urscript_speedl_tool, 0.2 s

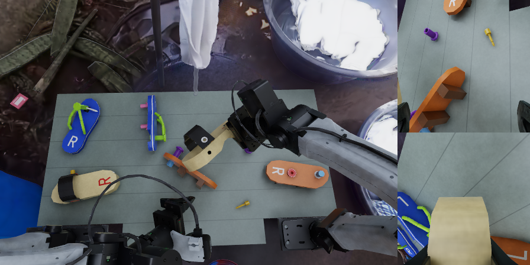R 104 652 223, -37 89 26, 59 44 -68, 34. L -1 645 -4, 63 64 44, 13 47 -87, 91. Camera 883, 2 95 31, 100 -2 0

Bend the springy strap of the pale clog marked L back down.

speedl(in_tool([0.003, -0.001, -0.002, 0.00, 0.00, 0.00]), a=5) # right
rq_move(255) # right
speedl(in_tool([-0.042, -0.099, 0.013, 0.31, 0.18, -0.21]), a=5) # left
rq_move(5) # left
